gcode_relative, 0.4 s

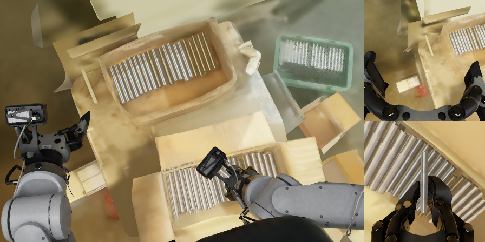R 244 -101 42, 30 22 -93, 58 -82 0, 11. L 457 233 245, 81 -15 -56, -16 -99 2, 121. Camera 227 28 1170, 16 -4 -99, -26 -97 0

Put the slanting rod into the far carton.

T1 G91 G1 X-1.4 Y0.7 Z22.1 A0.1 B0.0 C0.1 S0.0
